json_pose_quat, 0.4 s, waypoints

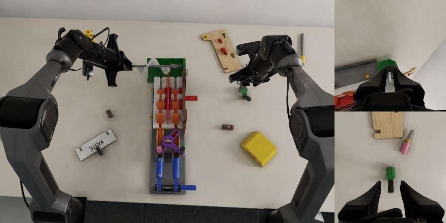R 424 -230 73, 5 2 -100, 24 -97 -1, 37. L 449 172 111, 25 -49 -83, 97 5 26, 13. Camera -3 12 840, 38 3 -93, 5 -100 -1
{"right": {"position": [0.424, -0.230, 0.073], "rotation": [0.007, -0.992, -0.121, -0.028], "gripper": 0.037}, "left": {"position": [0.449, 0.172, 0.111], "rotation": [0.274, 0.685, 0.669, -0.088], "gripper": 0.013}}

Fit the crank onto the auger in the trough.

{"right": {"position": [0.424, -0.230, 0.052], "rotation": [0.006, -0.991, -0.135, -0.014]}, "left": {"position": [0.449, 0.172, 0.110], "gripper": 0.000}}
